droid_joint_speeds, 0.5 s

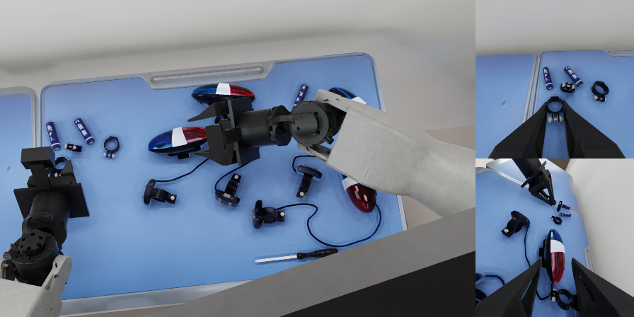R joints -12 -40 46 102 1 -5 31, 486 -5 45, 33 80 -50, 91 -12 40, 53. L joints -9 44 -27 -108 46 21 -21, 514 229 13, 80 -18 -57, -22 -98 0, 26. Camera 150 37 964, 29 -9 -95, -31 -95 0

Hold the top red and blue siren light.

[0.11, -0.11, -0.26, 0.09, -0.34, -0.18, 0.10, 0.35, -0.04, 0.03, 0.03, -0.10, 0.03, 0.04, -0.05, 0.55]
